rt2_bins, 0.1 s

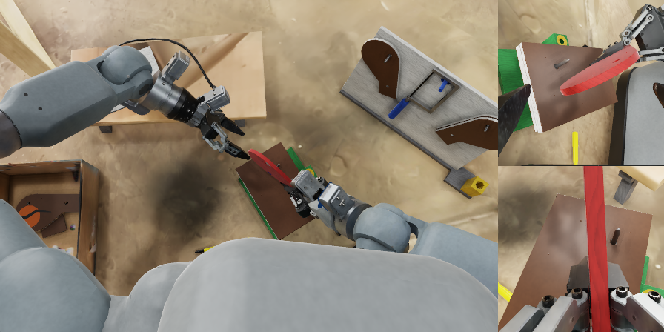R 274 -24 181, 37 55 -75, 84 -55 1, 8. L 335 70 248, -28 -81 -52, -68 -21 70, 100. Camera 103 41 1190, 20 2 -98, 11 -99 0

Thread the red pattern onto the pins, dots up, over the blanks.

0 121 125 131 128 128 128 255 128 128 128 128 128 128 0
